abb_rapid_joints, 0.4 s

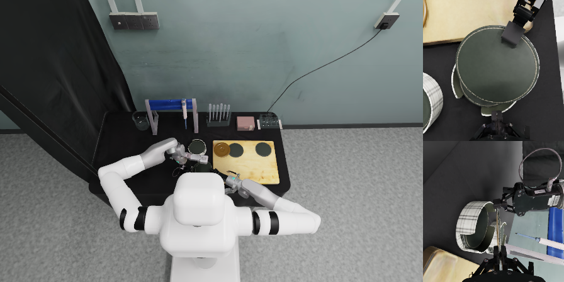R joints 10 58 -54 -117 -51 -1 6, 340 -35 90, 51 77 -39, 22 32 92, 4. L joints -65 40 87 -98 -13 47 -54, 367 82 44, -1 -28 -96, -100 5 -1, 0. Camera -153 -29 1329, 49 -1 -87, 2 -100 2
T_ROB_R: MoveAbsJ [10.3,57.9,-54.4,-116.8,-51.2,-1.2,5.9], vmax, fine, tool0;
T_ROB_R: g_MoveTo 3.7;
T_ROB_L: MoveAbsJ [-65.3,39.8,86.6,-97.9,-12.6,47.1,-54.5], vmax, fine, tool0;
T_ROB_L: g_MoveTo 0.0;

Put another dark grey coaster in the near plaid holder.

T_ROB_R: MoveAbsJ [10.8,56.4,-54.9,-115.1,-51.9,-1.8,5.4], vmax, fine, tool0;
T_ROB_R: g_MoveTo 0.0;
T_ROB_L: MoveAbsJ [-65.2,39.7,86.8,-97.8,-12.5,47.1,-54.5], vmax, fine, tool0;
